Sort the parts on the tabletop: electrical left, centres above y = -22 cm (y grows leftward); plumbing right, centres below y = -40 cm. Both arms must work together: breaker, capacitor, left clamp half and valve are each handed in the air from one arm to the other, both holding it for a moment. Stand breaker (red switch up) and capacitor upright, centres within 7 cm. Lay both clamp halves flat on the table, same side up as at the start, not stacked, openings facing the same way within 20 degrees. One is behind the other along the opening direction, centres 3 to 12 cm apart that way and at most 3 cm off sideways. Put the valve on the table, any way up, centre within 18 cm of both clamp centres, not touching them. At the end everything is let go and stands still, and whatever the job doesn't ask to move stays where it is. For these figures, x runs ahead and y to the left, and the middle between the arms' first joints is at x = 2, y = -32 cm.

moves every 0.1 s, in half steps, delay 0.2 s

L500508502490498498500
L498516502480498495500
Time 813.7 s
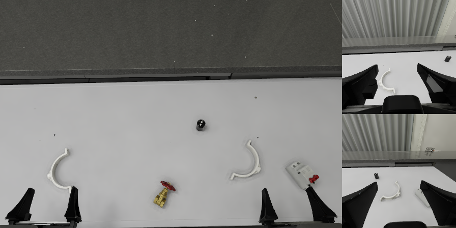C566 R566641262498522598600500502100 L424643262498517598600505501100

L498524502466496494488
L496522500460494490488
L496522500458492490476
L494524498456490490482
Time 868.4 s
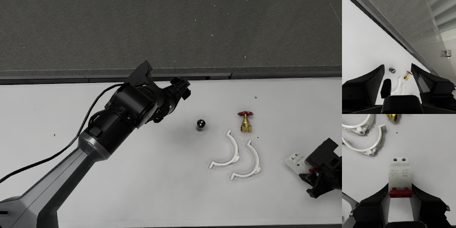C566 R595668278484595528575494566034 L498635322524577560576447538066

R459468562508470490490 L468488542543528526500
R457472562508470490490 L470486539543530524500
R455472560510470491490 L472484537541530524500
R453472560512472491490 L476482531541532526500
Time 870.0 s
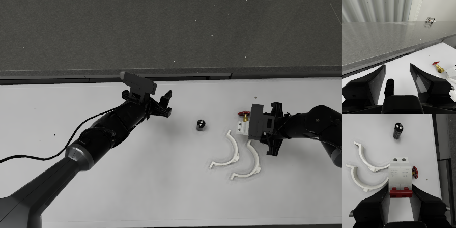C566 R558660307478593528512475596034 L490643330547545576585499448061

R432458541520476497490 L514490469535542516500
R432456539522478497490 L516492463533542514500
R430456535522478497490 L518492457533542512500
R430454533522478497490 L520492451532544510500
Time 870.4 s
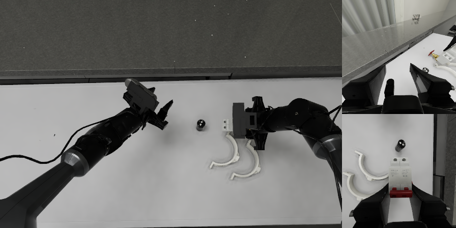C566 R549659310475593528499471596034 L491645326557540571573514433061

R428452532524480499490 L521494447532544508500
R428450530524480499490 L523494441532544506500
R430450529524480501490 L525494439530542503500
R451452528522488501490 L518488455522530499500
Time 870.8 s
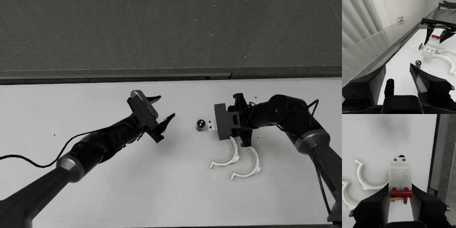C566 R536658311473592527483467593034 L495648316572535559551530419061

R457452526522490501490 L518486461520526497500
R459450524522492503490 L516488465518522495500
R461450524522492503490 L516490465516522495500
R465450524520494503490 L513490471514520493500
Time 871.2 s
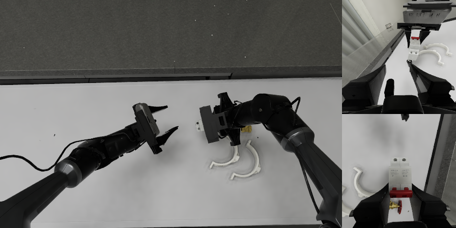C566 R529657311471592527475465590034 L498649310580532550537539416061

R469450524520496503490 L515490483510514493500
R475450525520496505490 L514492491506508492500
R477450521520498505490 L516498497504504492500
R477450521520498505490 L516500501502504492500
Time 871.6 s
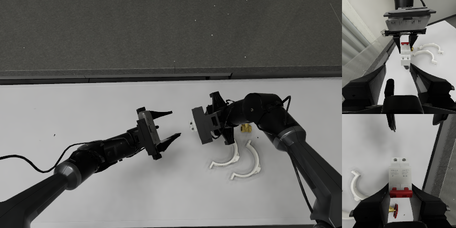C566 R525657312470591528471464588034 L500648307584529546531543415061

R475450521518498505490 L520498501502504492500
R477450523520498505490 L520494503502504490500
R485452523518500505490 L516488503502502490500
R491452522518502505490 L510486502500500490500
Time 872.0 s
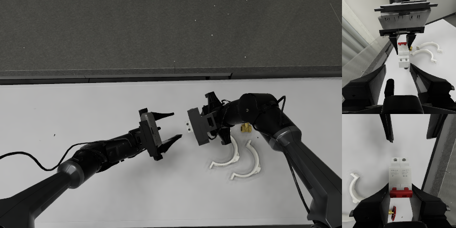C566 R522656312470591528468463587034 L501650307585530544529544415061

R493452522518504507490 L508486502500500490500
R495452522518504507490 L508486504500500490500
R495452522518504507490 L508486504500500490500
R493452522518504507490 L506488504500498492500
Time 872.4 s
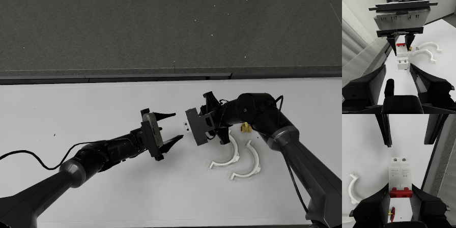C566 R522656312470591528467463587034 L502650306585529544528544415061

R493456520516502505490 L502492502
R495464518512502505490 L502496502
R498478510508502504490
R498490504
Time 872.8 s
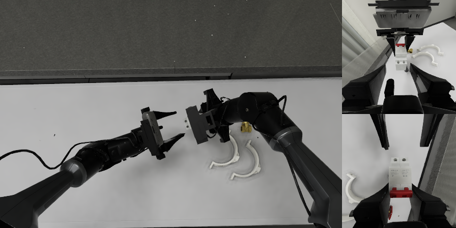C566 R521652314468589533468458585034 L503648307586526545531543415061

hold
hold
R500504500
R500504500
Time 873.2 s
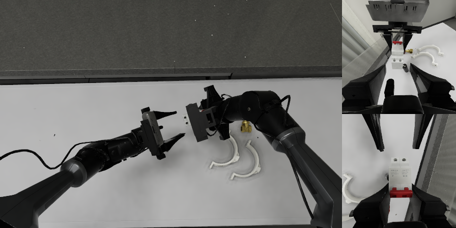C566 R521650315467588535469455584034 L503648307586526544531543415061

R500504500 L512500507
R500504498 L525502513502498504500
L531504520
L529508519
L521508519
L517508515
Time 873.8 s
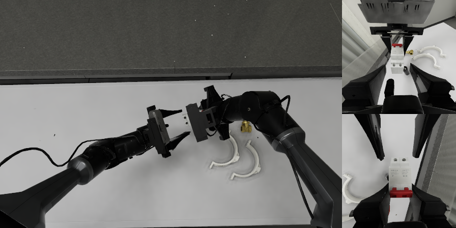C566 R521650314467588535470456584034 L508649309586526544530544416061

L513506515
L511504513
L509502510
L509500510
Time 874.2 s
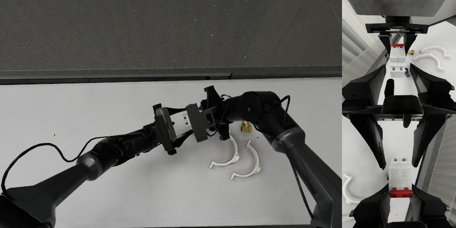C566 R521651314468588535470456584034 L511650311585527545530544415061

L509500510
L506498508502498502488
L502498506502498502488
L498496504502498502494
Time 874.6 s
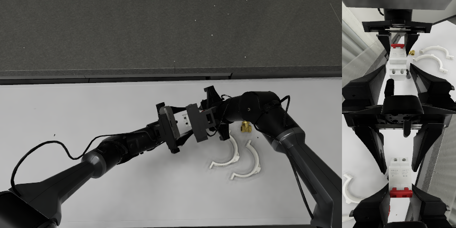C566 R521651314468588535470456584034 L513651312585527545530544415053

L498496504
L498496504
L498496504
L498496502500500500460
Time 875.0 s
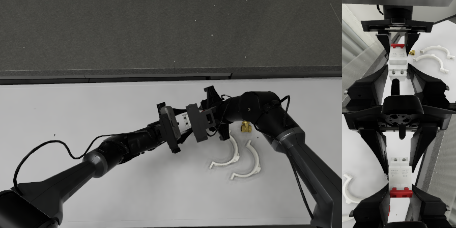C566 R521651314468588535470456584034 L513651312585527545530544416050

L498496500500500500460
L498496500500500500465
L498496500500500500466
L498496500500500500466
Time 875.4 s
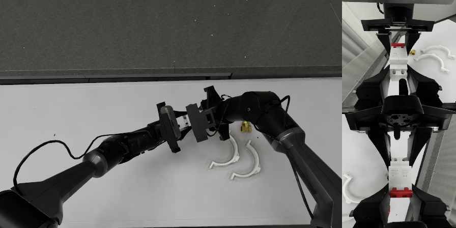C566 R521651314468588535470456584034 L513651312585528545530545416034

L498496500500500500466
hold
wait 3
R502500502500500498520
R502500502500500498520
